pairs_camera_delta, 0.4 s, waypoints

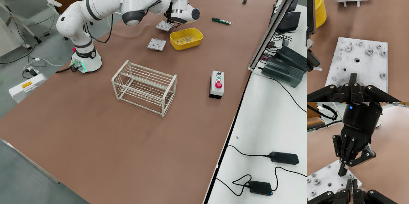R 171 -668 1452, -29 -30 91, 94 -28 21, 7. L 122 -687 1508, -19 90 40, -93 -30 22, 0. Camera 869, -1 -59 -81

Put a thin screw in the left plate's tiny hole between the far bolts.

R: position x=-2 y=+3 z=+9 rotation rx=+0.2 ry=+0.0 rz=-0.8 grip=-7 | L: rotation rx=+0.3 ry=+0.0 rz=-0.1
